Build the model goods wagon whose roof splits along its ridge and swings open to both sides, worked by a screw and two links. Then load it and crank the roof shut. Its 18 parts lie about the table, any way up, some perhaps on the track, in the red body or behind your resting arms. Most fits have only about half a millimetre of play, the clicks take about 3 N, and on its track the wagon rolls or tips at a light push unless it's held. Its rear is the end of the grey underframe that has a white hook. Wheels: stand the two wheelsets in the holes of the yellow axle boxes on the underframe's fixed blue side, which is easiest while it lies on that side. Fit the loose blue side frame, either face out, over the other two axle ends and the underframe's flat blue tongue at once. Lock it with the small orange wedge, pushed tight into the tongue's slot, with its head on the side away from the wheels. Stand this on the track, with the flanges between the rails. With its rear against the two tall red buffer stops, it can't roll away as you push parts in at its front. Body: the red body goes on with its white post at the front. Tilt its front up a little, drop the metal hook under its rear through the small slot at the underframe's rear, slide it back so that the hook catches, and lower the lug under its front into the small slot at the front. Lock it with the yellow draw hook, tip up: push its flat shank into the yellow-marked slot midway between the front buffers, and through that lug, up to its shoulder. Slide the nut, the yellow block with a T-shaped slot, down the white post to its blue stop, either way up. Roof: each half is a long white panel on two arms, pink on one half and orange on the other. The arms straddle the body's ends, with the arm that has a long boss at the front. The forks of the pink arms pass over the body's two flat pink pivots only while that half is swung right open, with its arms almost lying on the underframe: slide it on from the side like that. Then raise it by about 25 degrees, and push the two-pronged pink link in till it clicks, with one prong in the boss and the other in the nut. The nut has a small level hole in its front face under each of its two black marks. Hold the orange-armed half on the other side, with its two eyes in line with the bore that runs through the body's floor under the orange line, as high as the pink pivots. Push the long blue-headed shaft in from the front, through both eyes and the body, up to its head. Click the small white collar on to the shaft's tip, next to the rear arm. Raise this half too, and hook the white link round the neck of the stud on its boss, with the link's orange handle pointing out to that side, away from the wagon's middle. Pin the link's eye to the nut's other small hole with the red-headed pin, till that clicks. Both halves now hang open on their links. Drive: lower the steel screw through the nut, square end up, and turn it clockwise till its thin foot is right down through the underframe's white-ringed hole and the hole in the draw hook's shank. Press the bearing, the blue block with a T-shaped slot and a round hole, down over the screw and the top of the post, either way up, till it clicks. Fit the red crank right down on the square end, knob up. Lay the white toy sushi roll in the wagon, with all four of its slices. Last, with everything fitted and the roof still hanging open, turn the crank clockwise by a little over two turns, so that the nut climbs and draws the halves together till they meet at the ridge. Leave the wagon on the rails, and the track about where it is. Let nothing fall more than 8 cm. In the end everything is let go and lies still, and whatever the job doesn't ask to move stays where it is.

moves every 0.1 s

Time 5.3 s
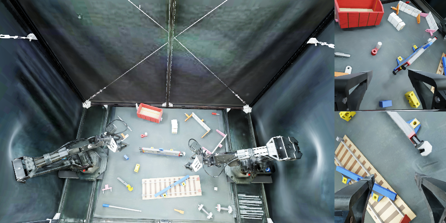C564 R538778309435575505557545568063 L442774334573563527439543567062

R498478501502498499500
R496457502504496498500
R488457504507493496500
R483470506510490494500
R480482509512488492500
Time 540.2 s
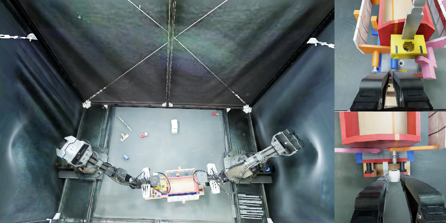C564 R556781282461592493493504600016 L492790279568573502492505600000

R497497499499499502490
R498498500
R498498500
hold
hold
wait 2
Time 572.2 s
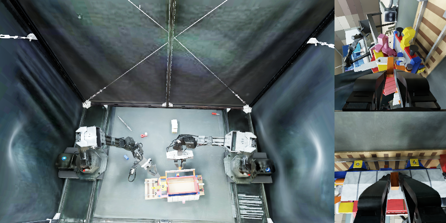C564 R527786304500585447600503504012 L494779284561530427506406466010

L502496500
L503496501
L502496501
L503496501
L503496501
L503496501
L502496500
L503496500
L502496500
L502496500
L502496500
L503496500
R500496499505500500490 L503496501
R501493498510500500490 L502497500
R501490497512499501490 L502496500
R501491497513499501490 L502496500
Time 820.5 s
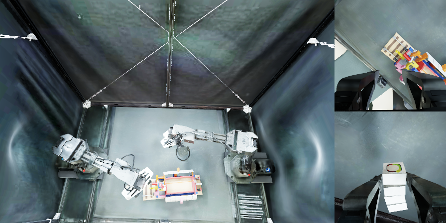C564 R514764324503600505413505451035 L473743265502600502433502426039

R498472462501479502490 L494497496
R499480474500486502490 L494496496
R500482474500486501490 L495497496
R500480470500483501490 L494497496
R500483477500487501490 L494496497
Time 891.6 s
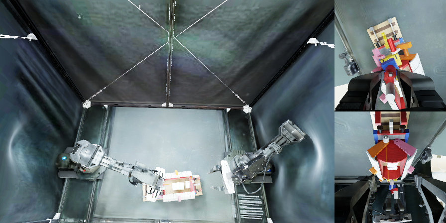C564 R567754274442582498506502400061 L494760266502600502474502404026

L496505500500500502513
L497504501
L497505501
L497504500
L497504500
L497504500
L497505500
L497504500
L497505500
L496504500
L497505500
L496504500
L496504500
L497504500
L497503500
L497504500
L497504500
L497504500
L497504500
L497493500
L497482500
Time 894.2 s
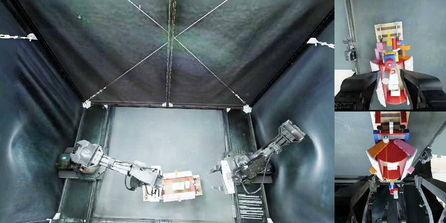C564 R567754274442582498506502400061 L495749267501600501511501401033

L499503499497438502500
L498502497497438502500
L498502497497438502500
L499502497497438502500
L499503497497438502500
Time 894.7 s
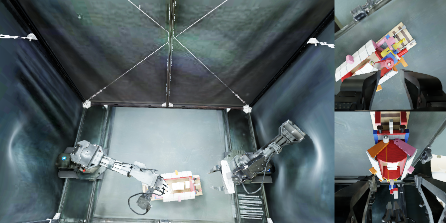C564 R567754274442582498506502400061 L497750269500600499591499458033

L499501497497439502500
L499501497497438502500
L500501497497438502500
L500501496497438502500
L500501497497438501500
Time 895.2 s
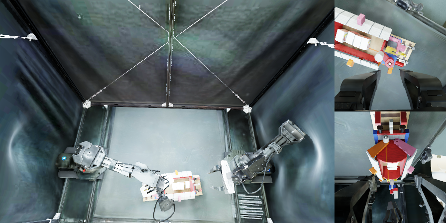C564 R567754274442582498506502400061 L495750271501600498583500555033

L500501498497437502500
L500501498497437501500
L501502499497437502500
L502501501498437501500
L502501501498437501500
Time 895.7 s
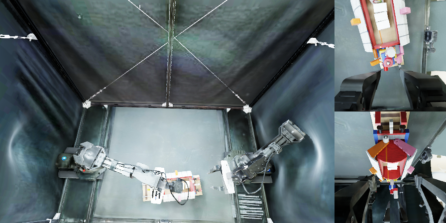C564 R567754274442582498506502400061 L492750270503600498497503600033

L502501502498437501500
L502501503498436501500
L502501503498436501500
L502500505498436501500
L501500505498437501500
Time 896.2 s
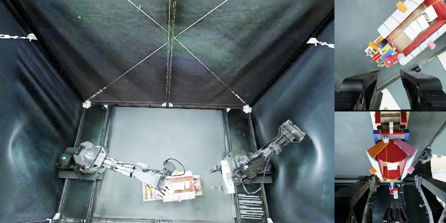C564 R567754274442582498506502400061 L491750268504600500418504558033

L499500505498437501500
L499500505498436501500
L498499505498436501500
L498498505498437501500
L498498505498437501500
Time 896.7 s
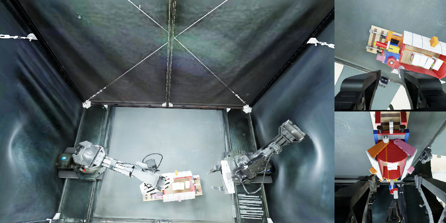C564 R567754274442582498506502400061 L492751265503600502413503451033

L497498505498437501500
L497499505498436501500
L497498504498460501500
L497499504499484501500
L496506503500496501500
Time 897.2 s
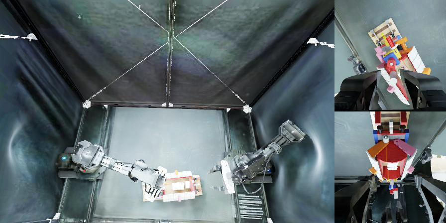C564 R567754274442582498506502400061 L494751265502600502460502408033

L496511503
L496516503
L497518503
L498517503
L498514503
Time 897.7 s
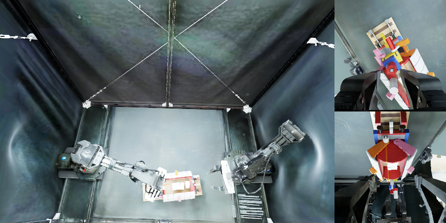C564 R567754274442582498506502400061 L494757265502600502461502408033

L498512503
L497511503
L497510503
L497509503500499502500
L498508503
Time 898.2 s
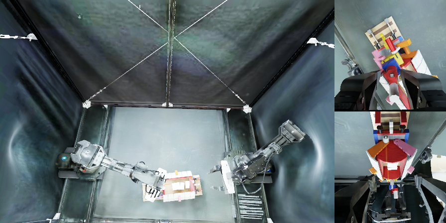C564 R567754274442582498506502400061 L494761265502600502461502408033

L497507503
L497505502
L497502502
L498499502
L498498502
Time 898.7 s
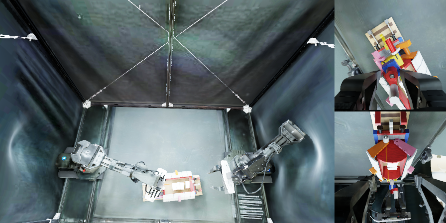C564 R567754274442582498506502400061 L494761265501600502461502408033

L499499502
L499501502
hold
L500501501499499500467
L500501501500499500467
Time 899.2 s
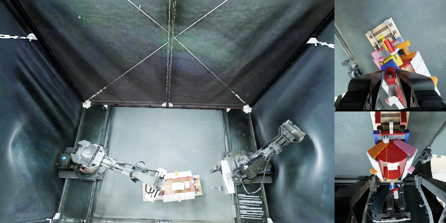C564 R567754274442582498506502400061 L494761266501600502461502408019

L499501501500499500481
L499500500500500500482
L498501500500499501482
L498501500500500501482
L498501500500517500490
L499501500501535500490
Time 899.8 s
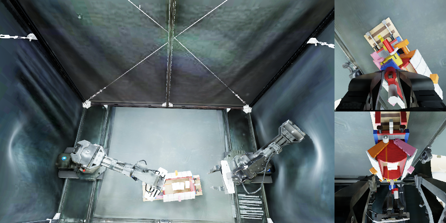C564 R567754274442582498506502400061 L493761266502600502449503414019

L499501499501544500490
L499501500501546500490
L500501500501546500490
L500501500501546500490
L500501499501547500490
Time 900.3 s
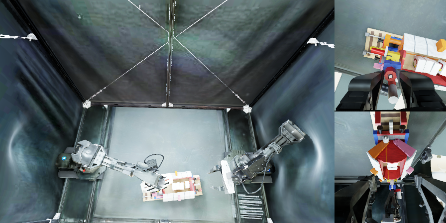C564 R567754274442582498506502400061 L492761267503600501404504473019

L499501499501547500490
L500501500502546500490
L501501500501546500490
L500502498501547500490
L500501499501547499490
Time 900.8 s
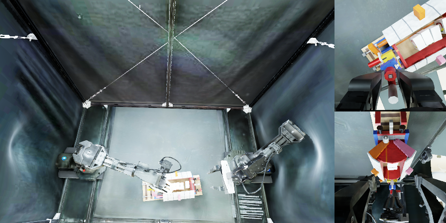C564 R567754274442582498506502400061 L491761270504600500412504547019

L500501499501546499490
L500501499502546500490
L501501499502547499490
L501502498502547499490
L500502498502547499490
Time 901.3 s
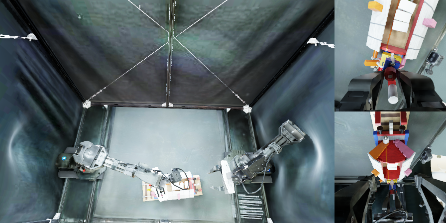C564 R567754274442582498506502400061 L492761272503600498469503595019

L501501498502548499490
L501501498502548499490
L501502498502547499490
L501501498502547499490
L501501499502547499490
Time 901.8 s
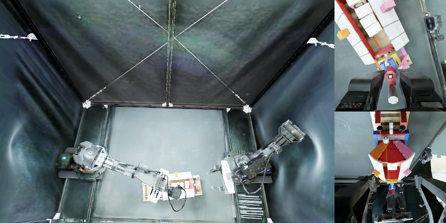C564 R567754274442582498506502400061 L494761272502600497544502590019

L500501499502547499490
L500501498502547499490
L499501498502547500490
L498501498501547500490
L498501498501547500490
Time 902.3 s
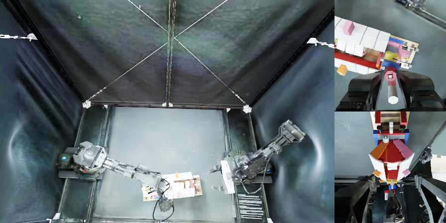C564 R567754274442582498506502400061 L497761271500600498594501534019

L498501498501547499490
L497501498501547499490
L497500498501547499490
L498500499501547500490
L497501498501547500490
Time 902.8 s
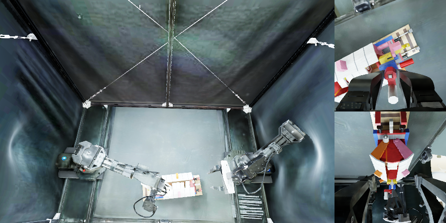C564 R567754274442582498506502400061 L497761269499600499591500459019

L497501499501547500490
L497501499501547500490
L497501500501547500490
L497501500501547500490
L498501500501546499490
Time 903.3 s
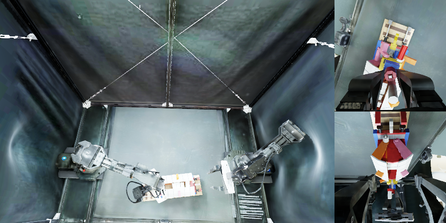C564 R567754274442582498506502400061 L496761267499600501543501410019

L497500500501546500490
L497502499501546500490
L497501500501547500490
L497501500500529500490
L497501500499511501490
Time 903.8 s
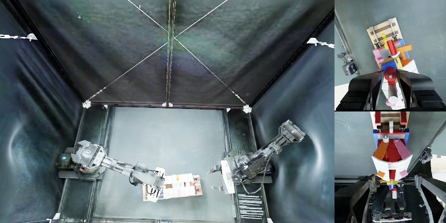C564 R567754274442582498506502400061 L495761266501600502475503403019

L497501500
L497501500
L497500500
L497501499
L497501499
L497501499
L497501499
L497501499
L497501499
L497501499
L497500499
L497500499
L497501499
L497501499
L497500499
L497500499
L497501499500501501516
L497501499500501501516
L497501500500500500512
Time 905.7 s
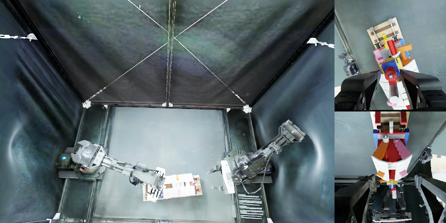C564 R567754274442582498506502400061 L495761266501600502474502403032

L498501500
L498500500
L498499500
L497499500
L497500500
L498499500
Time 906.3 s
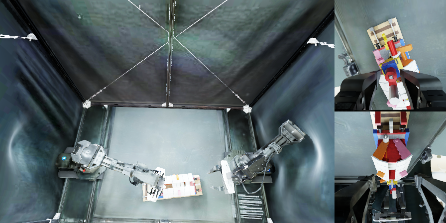C564 R567754274442582498506502400061 L494761266501600502474502403033

L498499500
L498499500
L498499500
L498498500
L498498500
hold
hold
hold
L499501499
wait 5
L500489500
L500478500
L502468500
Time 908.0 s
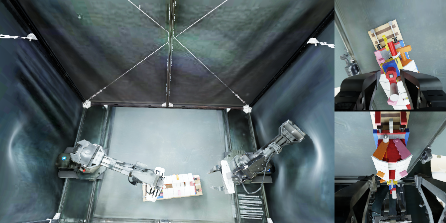C564 R567754274442582498506502400061 L494757266500600502474502403033

L503465500
L503477500499478500500
L502489500498455500500
L502499499498443501500
L503500499498441501500
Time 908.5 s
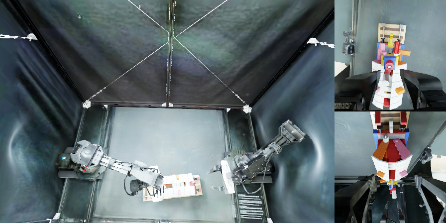C564 R567754274442582498506502400061 L495750267499600501530501404033

L502500499498441501500
L503500498498441501500
L503502498498440501500
L504502498498441501500
L504502498498441500500
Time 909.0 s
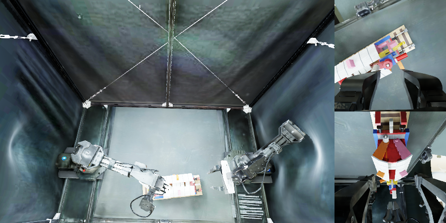C564 R567754274442582498506502400061 L496750269499600499596501471033

L504502498498441500500
L504501498498440500500
L505501498498441501500
L504502499498441501500
L505502499498441501500
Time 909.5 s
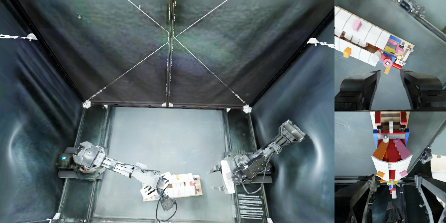C564 R567754274442582498506502400061 L495750271500600498577501563033

L505501499498440500500
L505500500498439500500
L505501501498462499500
L506501502499485499500
L506507503499497499500
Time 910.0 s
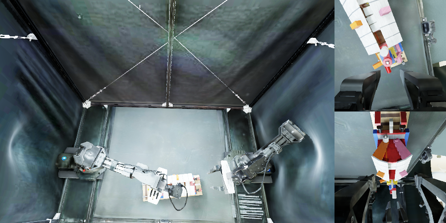C564 R567754274442582498506502400061 L493750271502600497527502596033

L504514503
L503518503
L503517503
L503513504
L504509504
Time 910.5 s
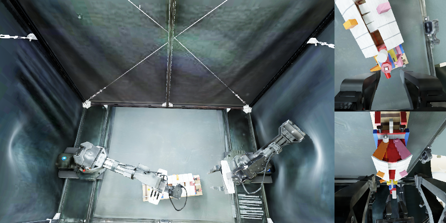C564 R567754274442582498506502400061 L493757270501600497527502596033

L504508504
L503506504
L503506504
L503507504
L503506505
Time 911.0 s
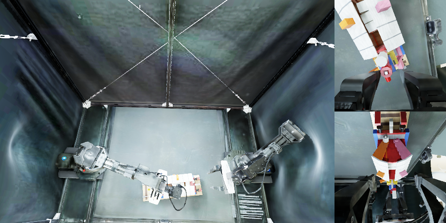C564 R567754274442582498506502400061 L493760270501600497527502596033

L503503504
L503500504
L504499503
L504501503
L504501503
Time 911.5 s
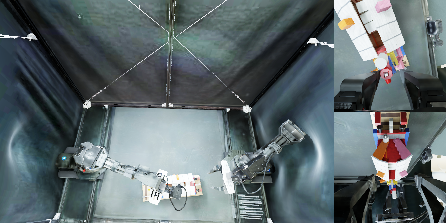C564 R567754274442582498506502400061 L494761270502600497527502596033

L503501503
L503500503
L502501503
L502500503
L502501503
L503500503
L503500503
L502501503
L503501503
L503500503
L503500503
L503501503
L502500503
L504500505500494500500
L506502507501489500500
L506501506501487500500
L507501506500487500500
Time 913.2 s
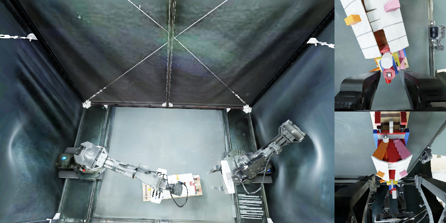C564 R567754274442582498506502400061 L494761272502600497516502599033

L505501504500492500500
L505502503500496500500
L504501501
L502500499
L502500500
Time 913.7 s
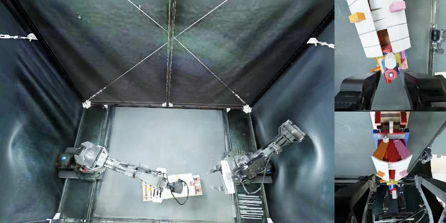C564 R567754274442582498506502400061 L494761272502600498511502599033

L503500499
L503500500
L503500500
L503500500
L503500499
L503500500
L503500499
L503500500
L502500499
L502501500
L502501500
L503500500
L502501499500500500493
L502501497500500500493
L502500498500500499469
L502501498500500500473
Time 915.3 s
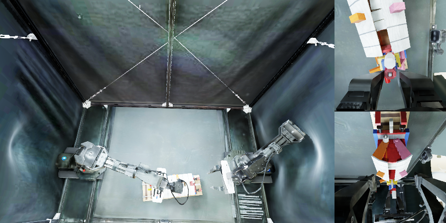C564 R567754274442582498506502400061 L494761272502600497510502599019

L502501499500500500482
L502501499500500500482
L502502499500500500482
L502501498500514499490
L502502499501527500490
L502501499501535499490
L501501499501536499490
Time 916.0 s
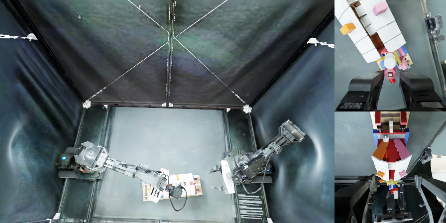C564 R567754274442582498506502400061 L495761272502600497541502591019

L501501498501536499490
L500501497501536499490
L500502498501536500490
L499501497501537500490
L498501498501537500490
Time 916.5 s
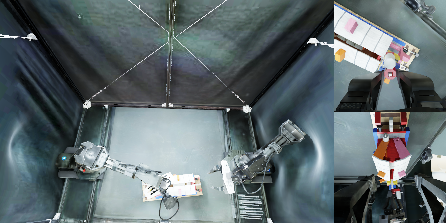C564 R567754274442582498506502400061 L497761272501600497581501558019

L498501497501536499490
L498502498502536499490
L498501498502537499490
L497501497501524500490
L498501497500510500490
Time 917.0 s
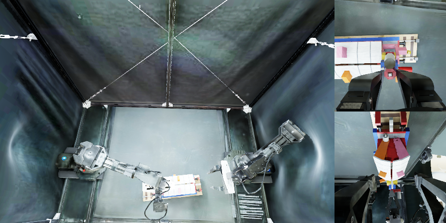C564 R567754274442582498506502400061 L498761271500600498600500509019

L497501497
L498501497
L497501497
L498501498
L497501497
L498501497
L497502497
L497501498
L498501497
L497501497
L497501497
L497501497500510501490
L497502497501519501490
L497501497501523501490
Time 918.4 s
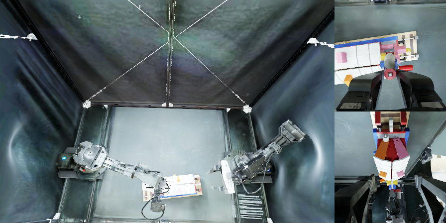C564 R567754274442582498506502400061 L498761270500600498600500495019

L497501497501524500490
L497502497500516500490
L497502497500507501490
L497501497
L497501497
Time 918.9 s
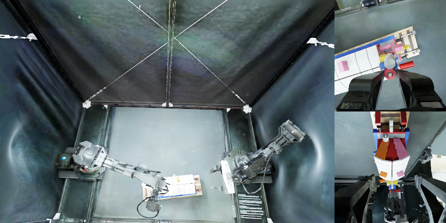C564 R567754274442582498506502400061 L498761270500600499598500479019

L498501497
L498501497
L498502497
L498501497
L498501497
L498502497
L498501497
L498501498
L498501497
L498501497
L499502498
L498501498
L499501497
L499501498
L499501497500506500490
L499500497500511500490
L499501498500513500490
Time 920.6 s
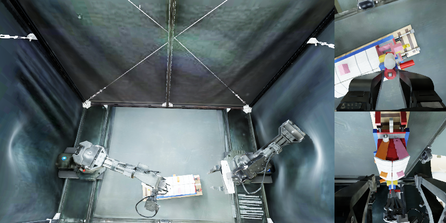C564 R567754274442582498506502400061 L498761270499600499596500471019

L498501497500514500490
L498501498500509500490
L498501499500504500490
L498501498
L498501498
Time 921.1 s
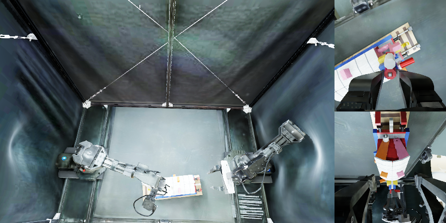C564 R567754274442582498506502400061 L498761269499600499592500462019

L498501498
L498501497
L498501499
L498501498
L498502498
L498502498
L498501497
L498501498
L498502498
L498502498500505501490
L498502498500509501490
L498501498500507501490
L499501498
L498501498
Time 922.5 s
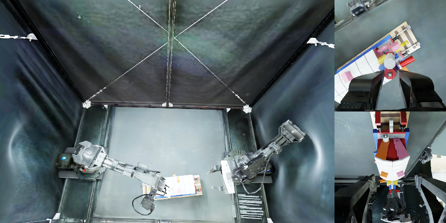C564 R567754274442582498506502400061 L498761269499600499589500455019

L499501499
L498502498
L498502498
L499501499
L499502499
L498501498
L499502499
L498502498
L498501498
L498501498
L498501499
L498501498
L499500498
L498502498
L499500498
L498501498
L499501498500500500518
L499502499500500500518
L499501499500500500515
hold
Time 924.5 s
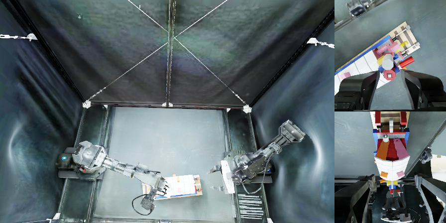C564 R567754274442582498506502400061 L498761269499600499589501455035

hold
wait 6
L499490500
L500481500
L500473500
L501468499
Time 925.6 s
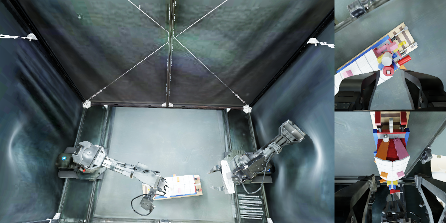C564 R567754274442582498506502400061 L497756269498600499589502455035

L498463500499500499506
L495459501499500499507
L483469507500500499508
L471480511500500499505
L471490511
